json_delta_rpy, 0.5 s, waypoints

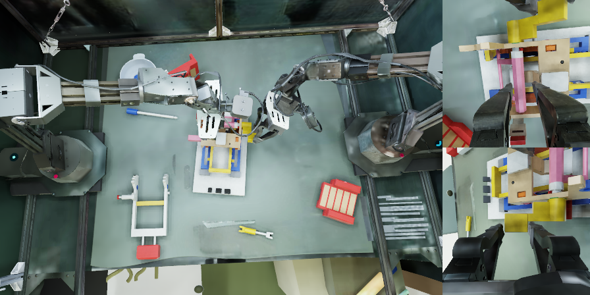R 23 -84 110, -46 43 -77, 82 -12 -56, 30. L 71 10 111, 1 -33 -94, -99 15 -7, 24. Camera -204 20 861, 26 -1 -97, -6 -100 -1

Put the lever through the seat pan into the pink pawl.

{"right": {"position": {"x": -6.5, "y": -3.0, "z": -8.8}, "rotation": {"roll": -1.9, "pitch": -11.2, "yaw": 0.6}, "grip": 0.45}, "left": {"position": {"x": 1.7, "y": -1.2, "z": 8.9}, "rotation": {"roll": -0.9, "pitch": -0.2, "yaw": 0.2}}}
